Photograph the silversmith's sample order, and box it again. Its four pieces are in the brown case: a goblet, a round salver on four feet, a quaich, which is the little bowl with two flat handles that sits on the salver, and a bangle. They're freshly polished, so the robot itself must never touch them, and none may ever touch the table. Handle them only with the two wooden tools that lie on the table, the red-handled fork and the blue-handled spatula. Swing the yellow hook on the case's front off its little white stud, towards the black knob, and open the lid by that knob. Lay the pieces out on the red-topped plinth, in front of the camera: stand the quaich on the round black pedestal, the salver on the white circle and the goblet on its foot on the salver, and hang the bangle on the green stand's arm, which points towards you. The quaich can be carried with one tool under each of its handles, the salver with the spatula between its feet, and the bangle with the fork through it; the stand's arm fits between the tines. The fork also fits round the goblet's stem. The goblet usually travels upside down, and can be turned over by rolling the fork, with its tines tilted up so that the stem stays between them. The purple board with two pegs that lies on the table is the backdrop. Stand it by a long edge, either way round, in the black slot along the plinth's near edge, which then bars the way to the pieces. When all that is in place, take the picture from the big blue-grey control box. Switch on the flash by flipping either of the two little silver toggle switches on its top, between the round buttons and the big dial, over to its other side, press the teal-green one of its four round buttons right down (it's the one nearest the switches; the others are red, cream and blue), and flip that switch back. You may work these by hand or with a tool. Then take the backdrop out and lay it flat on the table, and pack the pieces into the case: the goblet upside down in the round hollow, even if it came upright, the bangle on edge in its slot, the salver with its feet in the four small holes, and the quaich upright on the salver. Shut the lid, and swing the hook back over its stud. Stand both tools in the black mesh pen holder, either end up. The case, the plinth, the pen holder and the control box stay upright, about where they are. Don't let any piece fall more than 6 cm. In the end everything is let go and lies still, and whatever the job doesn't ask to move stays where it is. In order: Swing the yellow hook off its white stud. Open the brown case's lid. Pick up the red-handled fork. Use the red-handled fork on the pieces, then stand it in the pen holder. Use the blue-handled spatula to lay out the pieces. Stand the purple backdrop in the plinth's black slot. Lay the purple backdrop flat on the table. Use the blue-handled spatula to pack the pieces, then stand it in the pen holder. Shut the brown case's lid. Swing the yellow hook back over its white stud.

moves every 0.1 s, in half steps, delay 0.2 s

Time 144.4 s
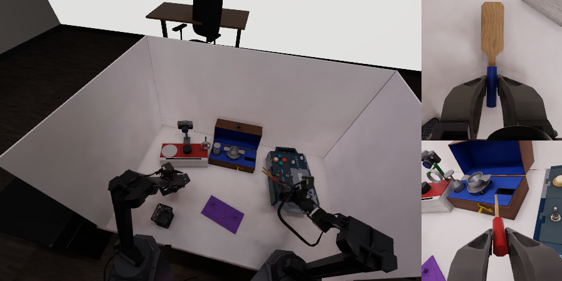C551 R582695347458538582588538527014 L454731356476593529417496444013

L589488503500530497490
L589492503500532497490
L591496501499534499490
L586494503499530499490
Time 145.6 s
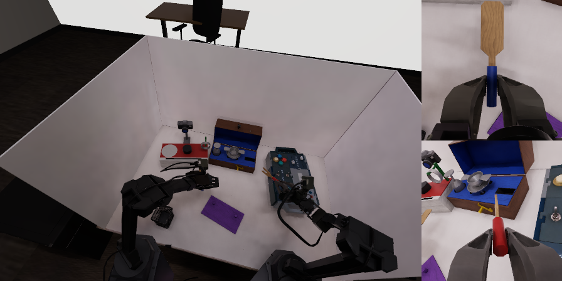C551 R582695347458538582588538527014 L496727356495594533400496496013

L589496514500524500490
L592496517500522497490
L588496521500520497490
L578496520500518497490
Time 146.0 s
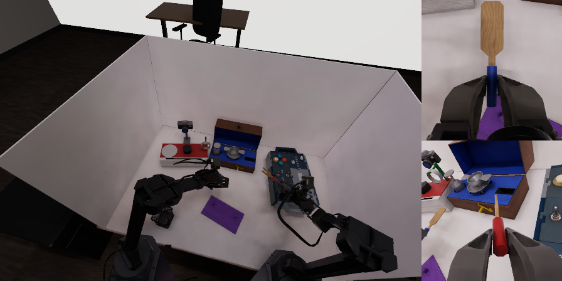C551 R582695347458538582588538527014 L508728358498595533400495508013

L567490517503514494490
L557486516504510493490
L551484513506508494490
L545486511504508496490
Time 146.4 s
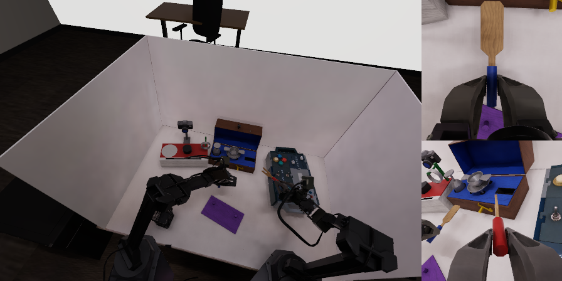C551 R582695347458538582588538527014 L518729361501595532401496516013

L540484508504508496490
L537484508504508496490
L534484508503508494490
L535484507503508494490
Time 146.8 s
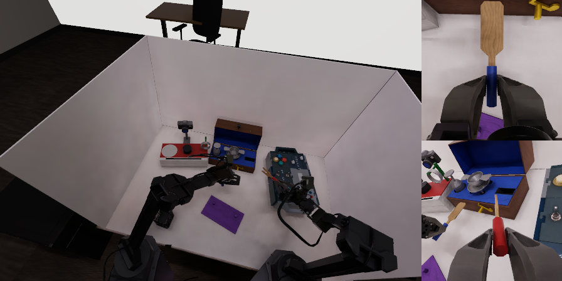C551 R582695347458538582588538527014 L523728364503594533402497518013

L535484507503508494490
L530482507504506496490
L525484502504504496490
L521486501504504496490
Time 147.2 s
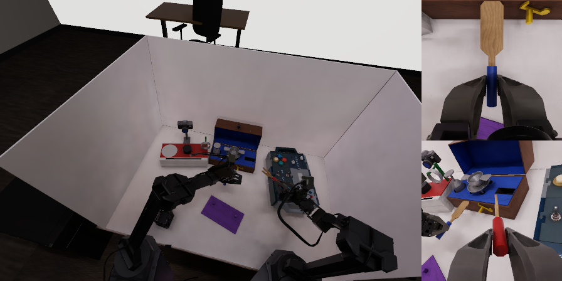C551 R582695347458538582588538527014 L525728365505594533402498520013

L520486500503504497490
L520486500504504496490
L520484500504504496490
L514488500
L511488503
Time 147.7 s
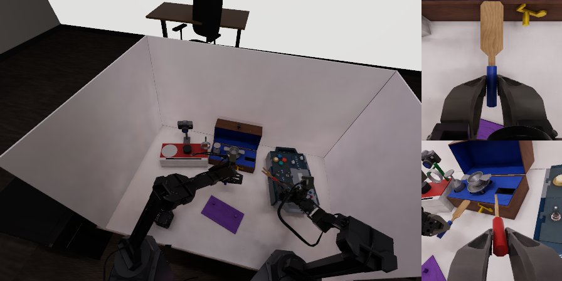C551 R582695347458538582588538527014 L526728365505594533402498521013

L504488504
L504492501
L501494501
L500494503
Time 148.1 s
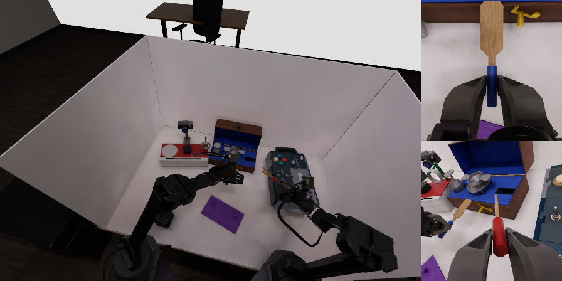C551 R582695347458538582588538527014 L528727365507594534402499522013

L503496500
L503494500
L503496500
L499494501
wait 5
L503498506
L506496511501502499490
L507496515
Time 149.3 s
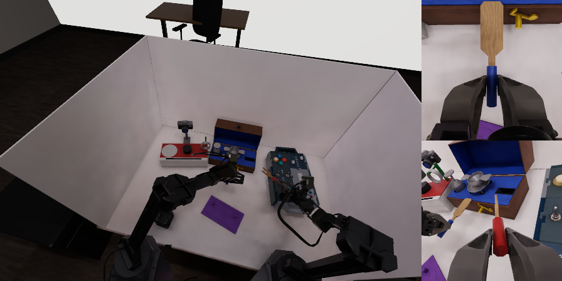C551 R582695347458538582588538527014 L528726365507594534402499522013

L504500515501502499490
L502504513
L495516511
L490522510499500501490
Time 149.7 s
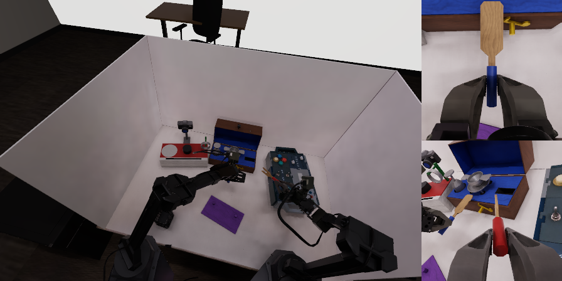C551 R582695347458538582588538527014 L531724366509593536403500524013

L489524509
L489522506
L490524504
L489524503
